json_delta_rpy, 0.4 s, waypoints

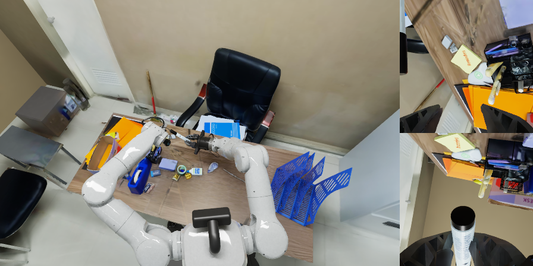R 575 84 195, 42 87 -25, -91 40 -13, 17. L 565 230 268, 51 9 -86, -68 66 -33, 37. Camera -91 33 1284, 54 -3 -84, -8 -100 -2

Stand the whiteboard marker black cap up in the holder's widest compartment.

{"right": {"position": {"x": -0.1, "y": 0.0, "z": 0.0}, "rotation": {"roll": 0.0, "pitch": 0.0, "yaw": -0.1}, "grip": 0.00}, "left": {"position": {"x": 7.1, "y": -61.9, "z": 28.0}, "rotation": {"roll": -15.6, "pitch": 0.8, "yaw": -6.0}, "grip": 0.48}}
